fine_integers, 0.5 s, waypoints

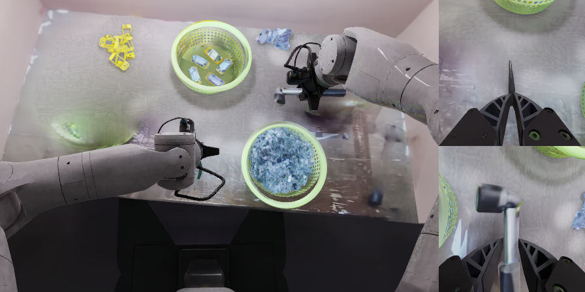R 534 -270 90, 17 10 -98, 99 0 17, 21. L 375 30 54, 34 -11 -93, -2 -99 10, 11. Camera 150 1 869, 27 -5 -96, -1 -100 4
53390,-27015,8965,21661,21826,2909,2120,37510,3046,5418,29895,-69,5268,1127

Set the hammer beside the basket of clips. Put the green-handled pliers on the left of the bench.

51899,-24338,10077,22846,20480,2913,0,37605,5808,5648,29881,-100,5264,0
